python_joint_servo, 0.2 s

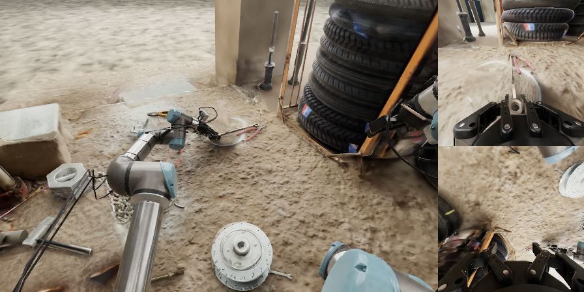R joints 46 -126 110 -95 -71 -40, 378 -477 417, 48 0 -88, 0 100 0, 88. L joints -97 -166 -31 -44 47 -128, 918 -21 24, 25 -72 -65, -94 -34 1, 32. Camera -142 69 855, 76 -7 -65, -9 -100 0
right.servo_j([0.796, -2.197, 1.918, -1.664, -1.232, -0.706])
right.gripper.move(0.088)
left.servo_j([-1.698, -2.905, -0.545, -0.773, 0.828, -2.239])
left.gripper.move(0.032)

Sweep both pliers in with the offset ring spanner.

left.servo_j([-1.684, -2.851, -0.607, -0.954, 0.743, -1.974])
left.gripper.move(0.000)
